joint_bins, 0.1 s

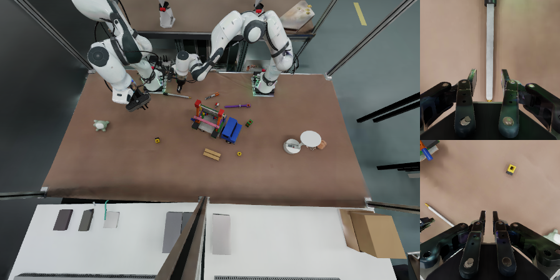R joints 39 -14 -18 -120 -5 105 -15, 449 -372 363, -5 -2 -100, 62 -78 -2, 12. L joints -93 44 16 -86 -26 143 32, 111 -247 98, -4 -27 -96, -99 13 0, 35. Camera 877 25 1053, -31 0 -95, -2 100 0

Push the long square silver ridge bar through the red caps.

128 128 128 128 128 128 128 37 128 133 128 134 128 127 126 107
